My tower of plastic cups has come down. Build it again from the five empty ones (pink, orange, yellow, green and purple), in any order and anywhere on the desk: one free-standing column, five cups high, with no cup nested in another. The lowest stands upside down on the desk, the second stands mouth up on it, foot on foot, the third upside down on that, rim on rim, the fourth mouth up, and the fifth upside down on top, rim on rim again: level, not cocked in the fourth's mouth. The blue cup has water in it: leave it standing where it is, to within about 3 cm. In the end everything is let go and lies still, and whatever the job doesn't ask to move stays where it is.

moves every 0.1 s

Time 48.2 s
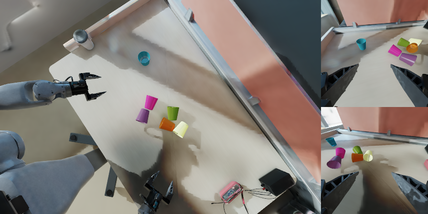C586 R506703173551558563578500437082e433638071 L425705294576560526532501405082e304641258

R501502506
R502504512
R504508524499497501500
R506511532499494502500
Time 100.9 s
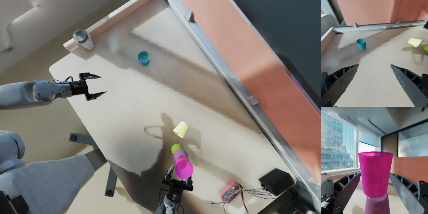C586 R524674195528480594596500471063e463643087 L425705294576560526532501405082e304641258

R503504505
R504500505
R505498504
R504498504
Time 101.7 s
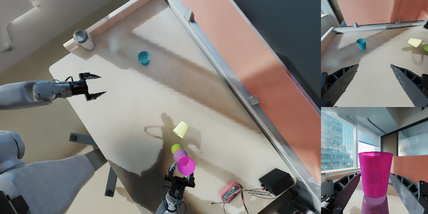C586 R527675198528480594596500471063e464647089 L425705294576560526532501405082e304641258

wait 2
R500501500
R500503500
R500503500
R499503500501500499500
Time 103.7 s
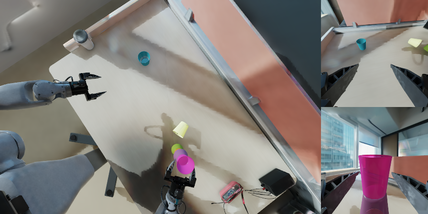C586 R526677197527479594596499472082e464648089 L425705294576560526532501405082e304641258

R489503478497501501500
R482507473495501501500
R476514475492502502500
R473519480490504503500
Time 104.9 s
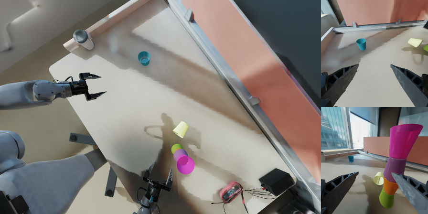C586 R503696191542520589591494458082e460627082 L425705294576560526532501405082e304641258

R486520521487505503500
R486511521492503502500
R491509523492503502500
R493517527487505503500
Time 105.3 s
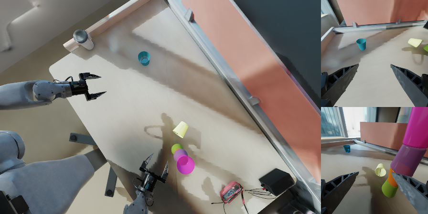C586 R499705198547538580588489454082e461635084 L425705294576560526532501405082e304641258

R494507526493504502500
R496506528493504502500
R500514530488505503500
R499505529494503502500e498548517
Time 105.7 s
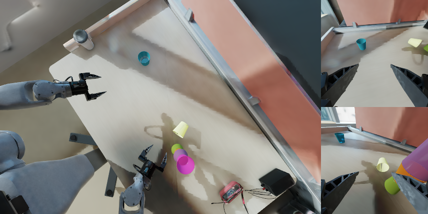C586 R499711207550552569585484450082e462651089 L425705294576560526532501405082e304641258

R503505530493504502500e497550525
R505516529488506504500
R503506529493503503500
R507504529493504503500
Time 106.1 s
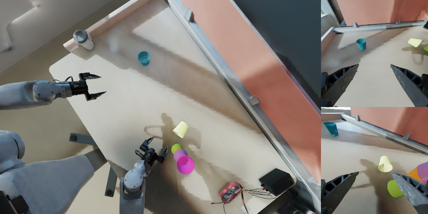C586 R502716216552564556583480447082e463668102 L425705294576560526532501405082e304641258

R513511528487506503500
R508504526493503502500
R511503527493503503500
R519511523486506505500
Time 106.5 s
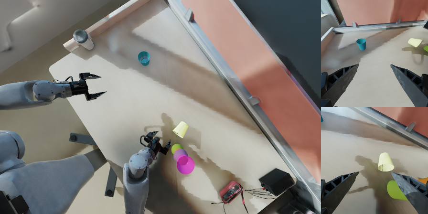C586 R507722223552576540580474446082e466676118 L425705294576560526532501405082e304641258

R512503522493504503500e515500539
R514501520493503503500e520489536
R526507513485505503500
R531505516485506503500
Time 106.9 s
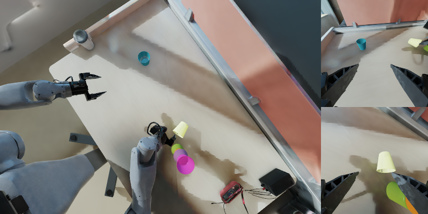C586 R514726229547585523578471445082e473673136 L425705294576560526532501405082e304641258

R528502513488504503500e527463542
R526499508490504501500
R523498504492503500500
R515501503494502501500
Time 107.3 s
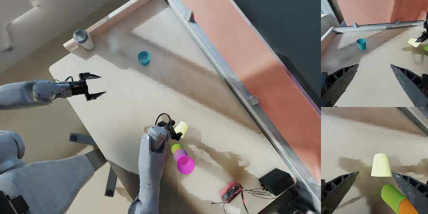C586 R522728231544589508577467446082e481663148 L425705294576560526532501405082e304641258

R513501501495502501500
R510500501496501501500
R509500501497501501500
R506499501
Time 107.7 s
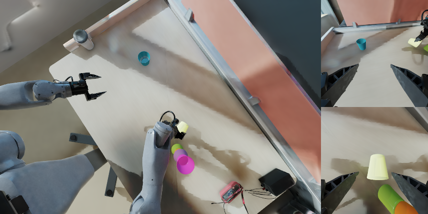C586 R526729231542590502577465446082e483657153 L425705294576560526532501405082e304641258

R504500501498500500500
R504502500
R506501500498501500500
R505501499498501501500
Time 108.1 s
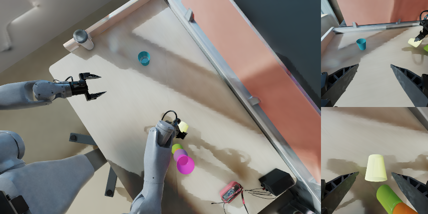C586 R528730230542591500576465446082e483655155 L425705294576560526532501405082e304641258

R503500501
R503499501
hold
hold
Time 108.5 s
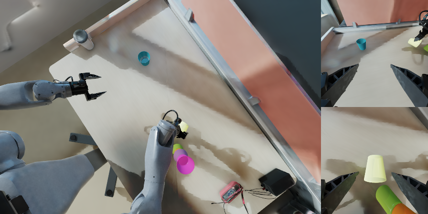C586 R529730230541591499577465446082e483654157 L425705294576560526532501405082e304641258

hold
R502504500499500500500
R504509500
R507515500
R508518500
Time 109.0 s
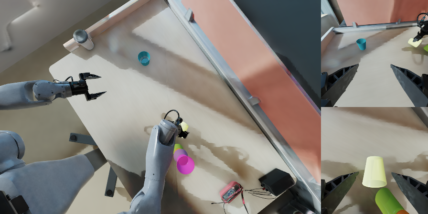C586 R531733231541591499577464446082e483654158 L425705294576560526532501405082e304641258

R505515499
R503512500
R503512500
R502512500
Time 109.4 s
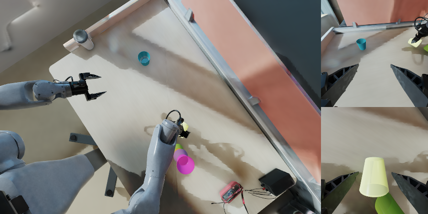C586 R533738230541591498577464446082e481656161 L425705294576560526532501405082e304641258

R502510500
R501507500
R501506499e495508502
R501506500e495509502
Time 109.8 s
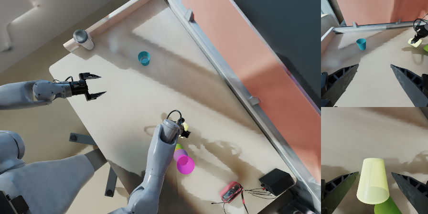C586 R535740230542591498576464447082e480658162 L425705294576560526532501405082e304641258

R499508500
R500507500
R500504500
R499503500499500500494
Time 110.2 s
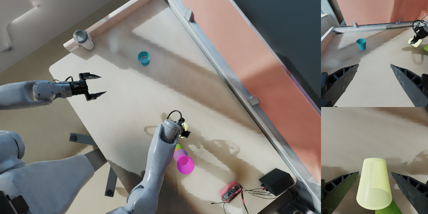C586 R535742230541591498577464446081e479659162 L425705294576560526532501405082e304641258

R499502500499500500494
R499501500500500500488
R500501500500500500488
R500501500500500500488
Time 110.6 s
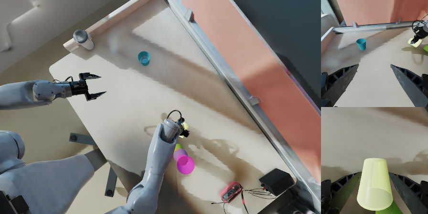C586 R535742230541591498577464447066e479659163 L425705294576560526532501405082e304641258

R500501499500500500488
R499501500500500500488
R500501500500500500488
R500500500500500500494
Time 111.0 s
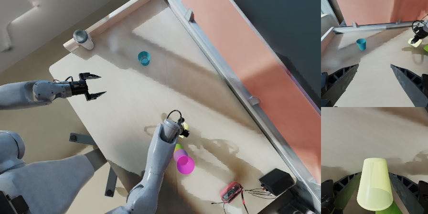C586 R535742230541591498577464447063e479659163 L425705294576560526532501405082e304641258

R500500500500500500494
R497495501501500499494
R494489503502500498504
R490478508506499495500
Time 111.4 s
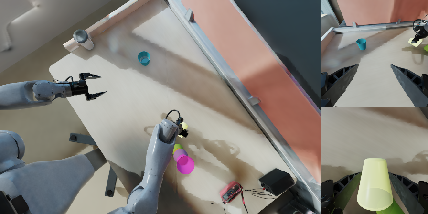C586 R534741231543590499576463446063e479659161 L425705294576560526532501405082e304641258

R487469512509499492500
R482460514511499490500e499515474
R480454516513499489500e497515476
R479453516515498489500
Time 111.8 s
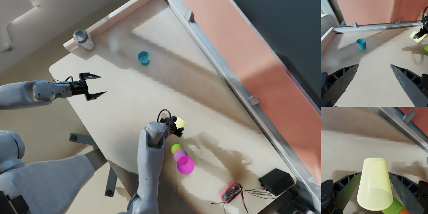C586 R526722238558580514570460440063e480664151 L425705294576560526532501405082e304641258

R483451514514497489500
R487448511515497489500
R489445509516497489500
R492445505515496490500
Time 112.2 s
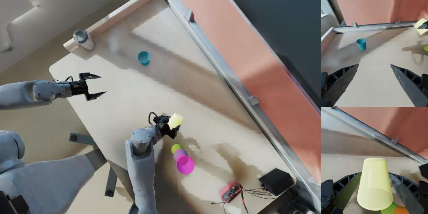C586 R521701243568565533566463435063e481663143 L425705294576560526532501405082e304641258

R495444502515496490500
R498443497516496491500
R499443494517495491500
R503445488517495491500e499494465
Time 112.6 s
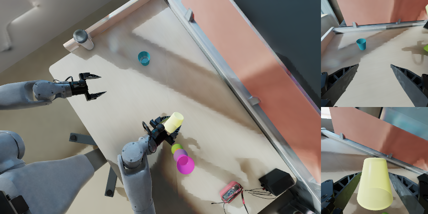C586 R519678243573545551567470432063e482660132 L425705294576560526532501405082e304641258

R504449484516495492500e497494462
R505456478516495493500
R506458474516495493500
R509464467515495493500
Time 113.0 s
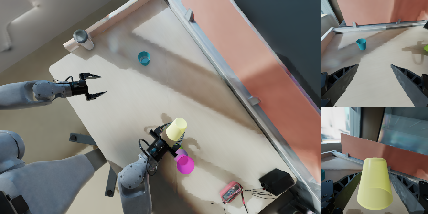C586 R520659235571523567570480432063e479655115 L425705294576560526532501405082e304641258

R509468464515495493500
R510477462513496494500
R509483462512496495500
R507490471508498496500
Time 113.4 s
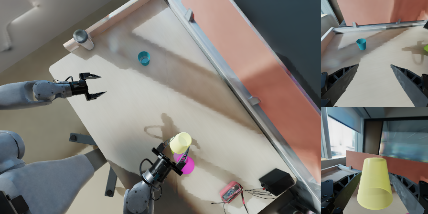C586 R522649223567503575574488434063e472645096 L425705294576560526532501405082e304641258

R507495469508498496500e482482473
R505494467512496495500
R507501470508498496500
R507506472507498497500
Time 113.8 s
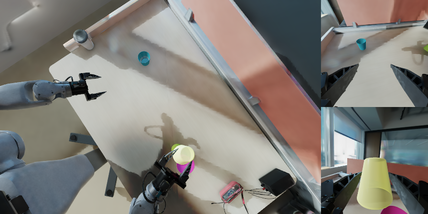C586 R523646211562486577577494437063e465638088 L425705294576560526532501405082e304641258

R505505473509497496500
R506509475507498497500
R504507483504499498500
R504506487504499498500
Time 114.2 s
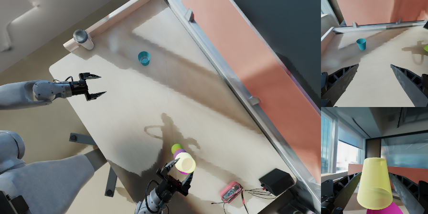C586 R524648203559475577579497439063e463634085 L425705294576560526532501405082e304641258

R503505489505499498500
R503506490504499498500
R502505493503499499500
R502504494503499499500
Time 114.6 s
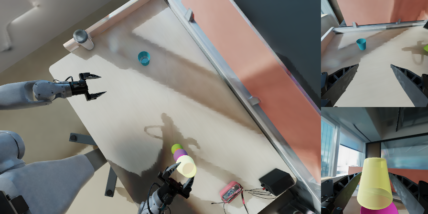C586 R526649199557469576580499440063e463635085 L425705294576560526532501405082e304641258

R501503496503499499500
R501503498
R501503498501499499500
R501502497502499499500
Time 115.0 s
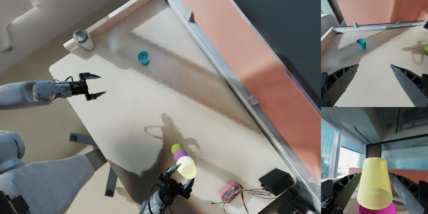C586 R526650198556467576580500441063e463636085 L425705294576560526532501405082e304641258

R502504497503500499500
R501503499
R501502500
hold
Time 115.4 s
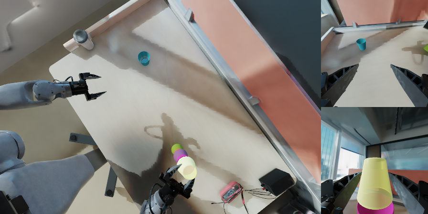C586 R526651197556464575580500441063e463638086 L425705294576560526532501405082e304641258

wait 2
R500502499
R500504499
R500504500
R500504500
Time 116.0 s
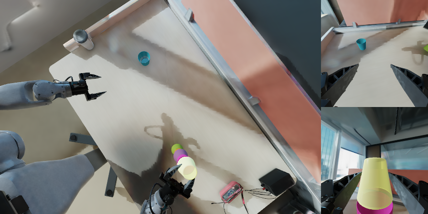C586 R527652197556464575580500440063e463638086 L425705294576560526532501405082e304641258

R500504500500499499500
R500505500
R500504500
R499502500
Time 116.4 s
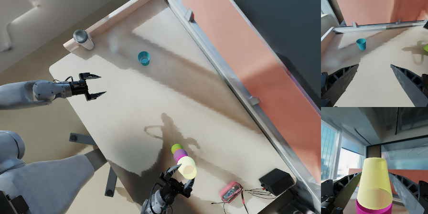C586 R527654197555464575581500441063e463639086 L425705294576560526532501405082e304641258

R499501500
R499501500500500500521
R500501500500500500521
R500501500500500500513
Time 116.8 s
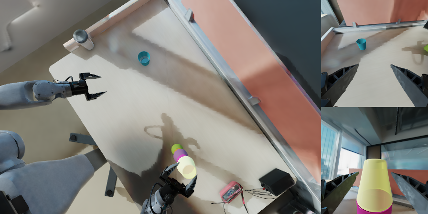C586 R527654196555464575581500441082e463639086 L425705294576560526532501405082e304641258

hold
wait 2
R497500496
R494500491
R487501482
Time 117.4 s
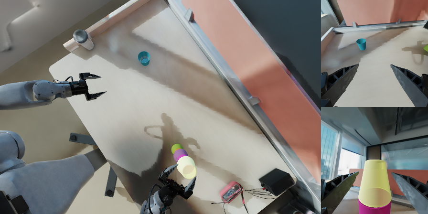C586 R525654194555463575581500441082e463637085 L425705294576560526532501405082e304641258

R484501477
R488502482
R491501485
R491500486
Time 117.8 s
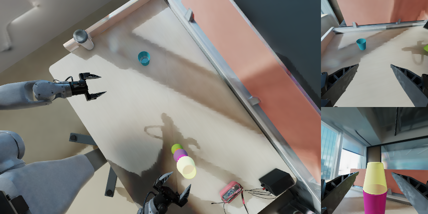C586 R520654188555463575581500441082e460630083 L425705294576560526532501405082e304641258

R492501487
R494499490
R496493492
R498490495502500497500
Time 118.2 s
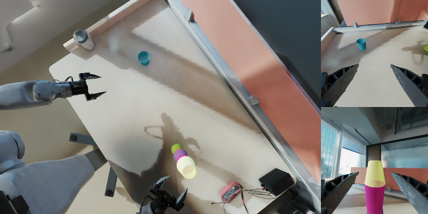C586 R517655183555465576581500441082e457627081 L425705294576560526532501405082e304641258

R497494495
R498497496499501500500
R499499497
hold
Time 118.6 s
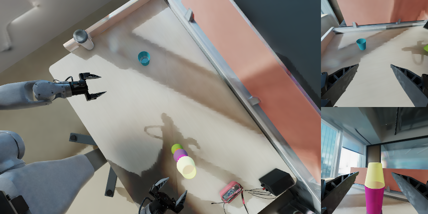C586 R516654182556466576580499440082e456625080 L425705294576560526532501405082e304641258

hold
hold
hold
hold
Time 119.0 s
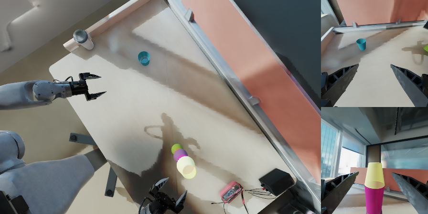C586 R516654182556466575580499440082e456625080 L425705294576560526532501405082e304641258

hold
hold
hold
hold
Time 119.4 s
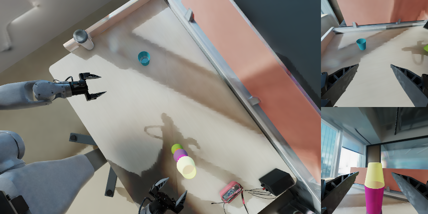C586 R516654182556466575580499440082e456625080 L425705294576560526532501405082e304641258

hold
hold
hold
hold
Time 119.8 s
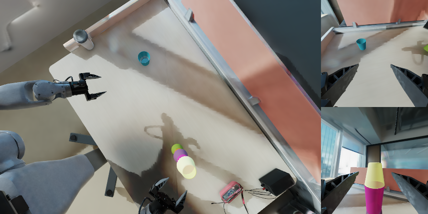C586 R516654182556466575580499440082e456625080 L425705294576560526532501405082e304641258

done
